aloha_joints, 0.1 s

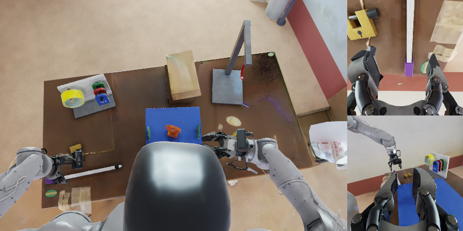R joints -59 -28 43 -102 -42 -57 -29, 332 -94 318, 2 97 24, 100 0 -9, 24. L joints 155 -19 -131 -115 62 -48 -32, 210 452 80, 7 -11 -99, -95 -30 -4, 77. Camera 74 -3 1224, 35 2 -93, 10 -99 1
[2.709, -0.323, -2.289, -2.000, 1.079, -0.845, -0.563, 0.64, -1.033, -0.492, 0.748, -1.783, -0.738, -0.993, -0.502, 0.20]

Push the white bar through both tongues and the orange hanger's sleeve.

[2.716, -0.320, -2.284, -1.989, 1.080, -0.851, -0.571, 0.64, -1.033, -0.492, 0.748, -1.783, -0.738, -0.993, -0.502, 0.21]
